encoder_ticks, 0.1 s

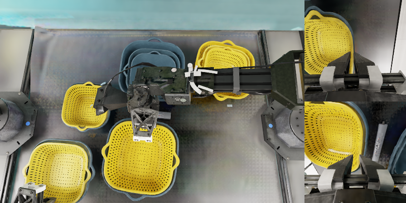R joints -5 30 -14 15 78 -5, -10 13 106, -26 -4 -97, 97 -7 -25, 14. L joints -61 4 31 22 65 -66, -224 259 87, 28 -22 -93, -95 6 -30, 4. Camera -129 12 716, 29 -2 -96, 2 -100 3
1994,2392,1885,2219,2933,1995,14,1359,2097,2401,2295,2783,1299,4

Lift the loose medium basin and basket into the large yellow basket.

1992,2376,1869,2218,2946,2002,14,1355,2069,2378,2288,2815,1315,0
